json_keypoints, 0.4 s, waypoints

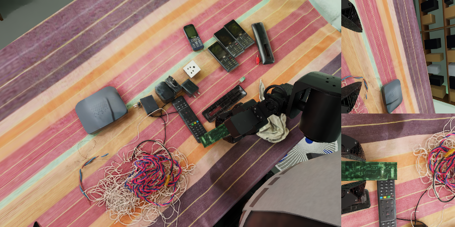R 218 -94 46, 14 37 -92, 98 -20 7, 39. L 371 454 219, 74 -29 -60, -38 -93 -1, 92. Camera 233 114 771, 19 -16 -97, -66 -75 0
{"right": {"points": [201.1, -138.5, 156.3, 188.9, -88.1, 44.1, 246.7, -100.2, 48.0]}, "left": {"points": [282.1, 489.7, 291.5, 350.2, 402.4, 218.7, 392.4, 506.6, 220.1]}}

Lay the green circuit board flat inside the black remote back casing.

{"right": {"points": [266.4, -215.7, 167.3, 246.2, -171.6, 55.0, 293.7, -174.5, 55.4]}}
